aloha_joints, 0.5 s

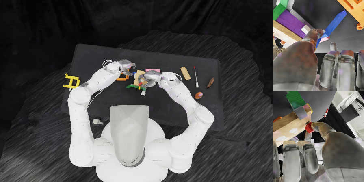R joints 51 -37 23 75 -97 12 26, 454 -40 133, -28 64 -71, -89 -45 -5, 8, tips -39 -87 193, -39 -101 194, -24 -78 98, -3 -82 92, 18 -87 80. L joints 84 -19 -29 55 -70 0 6, 576 20 83, -4 -34 -94, 97 -24 5, 36, tips -46 71 198, -46 116 198, -25 75 101, -5 78 96, 15 80 86. Camera 42 -27 1288, 30 1 -96, 2 -100 -1
[1.464, -0.337, -0.514, 0.966, -1.225, -0.004, 0.101, 0.38, -0.046, 0.071, 0.198, -0.046, 0.116, 0.198, -0.025, 0.075, 0.101, -0.005, 0.078, 0.096, 0.015, 0.080, 0.086, 0.884, -0.653, 0.397, 1.305, -1.699, 0.216, 0.449, 0.08, -0.039, -0.087, 0.193, -0.039, -0.101, 0.194, -0.024, -0.078, 0.098, -0.003, -0.082, 0.092, 0.018, -0.087, 0.080]

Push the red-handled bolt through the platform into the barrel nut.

[1.444, -0.313, -0.512, 0.916, -1.216, 0.015, 0.124, 0.37, -0.046, 0.071, 0.198, -0.046, 0.117, 0.198, -0.025, 0.075, 0.101, -0.005, 0.078, 0.096, 0.015, 0.081, 0.086, 0.883, -0.649, 0.396, 1.299, -1.701, 0.211, 0.453, 0.00, -0.039, -0.087, 0.194, -0.039, -0.101, 0.194, -0.024, -0.078, 0.098, -0.003, -0.082, 0.092, 0.018, -0.087, 0.080]
